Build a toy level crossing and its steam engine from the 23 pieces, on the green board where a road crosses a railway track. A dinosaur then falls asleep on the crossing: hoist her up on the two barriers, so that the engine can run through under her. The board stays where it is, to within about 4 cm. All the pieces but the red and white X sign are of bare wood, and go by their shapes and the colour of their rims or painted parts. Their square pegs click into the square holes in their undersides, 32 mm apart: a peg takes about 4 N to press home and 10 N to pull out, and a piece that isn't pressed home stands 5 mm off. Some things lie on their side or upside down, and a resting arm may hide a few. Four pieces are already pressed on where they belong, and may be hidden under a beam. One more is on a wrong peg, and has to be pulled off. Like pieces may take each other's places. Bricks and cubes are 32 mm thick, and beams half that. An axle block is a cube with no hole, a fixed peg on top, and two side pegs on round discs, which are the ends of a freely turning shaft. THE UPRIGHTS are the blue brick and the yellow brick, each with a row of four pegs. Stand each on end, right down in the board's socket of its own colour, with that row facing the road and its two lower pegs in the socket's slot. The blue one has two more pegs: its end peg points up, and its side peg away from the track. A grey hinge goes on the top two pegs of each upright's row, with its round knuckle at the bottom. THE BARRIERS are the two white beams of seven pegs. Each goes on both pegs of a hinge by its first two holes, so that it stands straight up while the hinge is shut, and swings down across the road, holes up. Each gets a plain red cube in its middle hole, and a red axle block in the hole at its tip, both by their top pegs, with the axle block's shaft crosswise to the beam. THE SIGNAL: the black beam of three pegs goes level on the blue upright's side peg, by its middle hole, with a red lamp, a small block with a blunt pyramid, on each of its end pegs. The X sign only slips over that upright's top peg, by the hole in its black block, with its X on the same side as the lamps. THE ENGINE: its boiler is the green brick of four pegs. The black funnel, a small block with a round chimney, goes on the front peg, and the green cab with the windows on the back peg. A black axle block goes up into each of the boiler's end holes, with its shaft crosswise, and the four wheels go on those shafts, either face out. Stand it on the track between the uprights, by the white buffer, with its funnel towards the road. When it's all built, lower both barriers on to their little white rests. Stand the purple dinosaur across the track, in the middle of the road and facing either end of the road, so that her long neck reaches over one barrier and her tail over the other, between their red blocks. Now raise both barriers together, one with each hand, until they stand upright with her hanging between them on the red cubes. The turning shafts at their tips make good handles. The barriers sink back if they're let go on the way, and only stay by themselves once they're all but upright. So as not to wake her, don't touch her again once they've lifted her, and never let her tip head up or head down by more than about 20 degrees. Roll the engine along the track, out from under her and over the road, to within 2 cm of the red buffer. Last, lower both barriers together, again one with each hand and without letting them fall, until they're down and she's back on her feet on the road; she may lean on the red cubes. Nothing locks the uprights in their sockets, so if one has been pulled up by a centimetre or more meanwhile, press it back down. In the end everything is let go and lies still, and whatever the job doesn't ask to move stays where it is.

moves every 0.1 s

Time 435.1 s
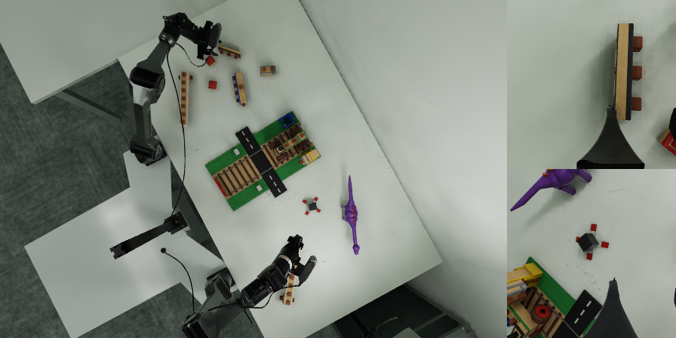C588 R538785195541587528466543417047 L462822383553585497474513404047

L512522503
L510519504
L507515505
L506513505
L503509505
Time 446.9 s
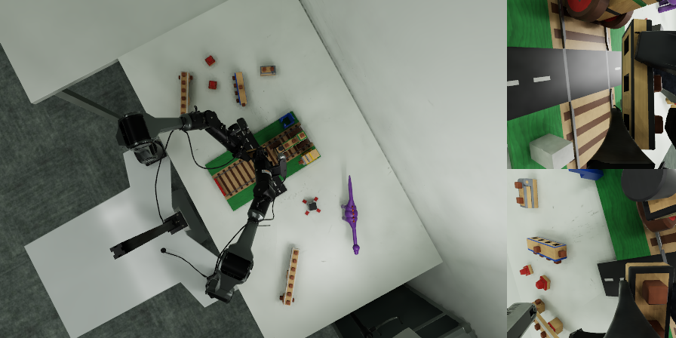C588 R506811279494574567515567428031 L493809273563561451527424441040

hold
hold
hold
hold
L493493507
L485486513
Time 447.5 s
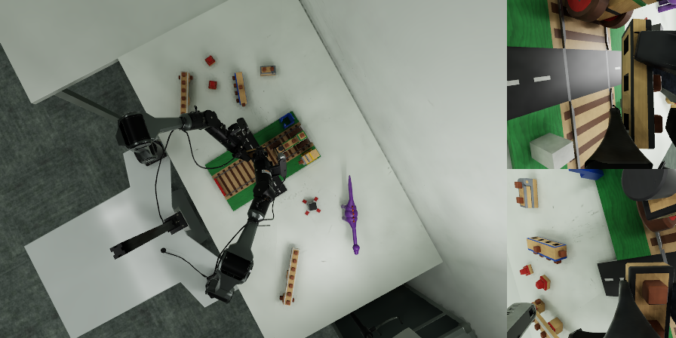C588 R506811279494574567515567428031 L492808274563560451527424440041

L478481516500501501500
L474480515501502503500
L474488509504503506500
L476495505506504508500
L477501508511504510500
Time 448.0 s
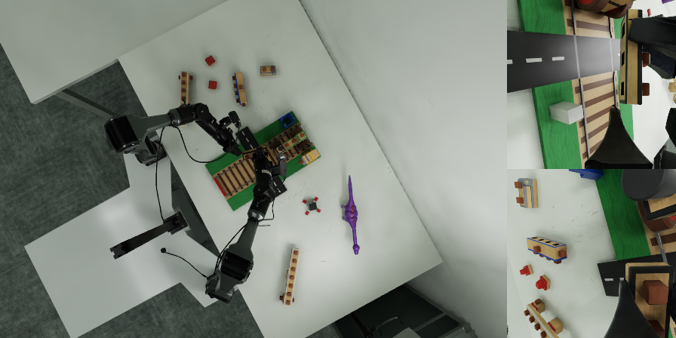C588 R506811279494574567515567428031 L483803278557566451529429436041

L477505513515503512500
L478506518519502512500
L479506522521500512500
L484504527523499510500
L489502531524497507500
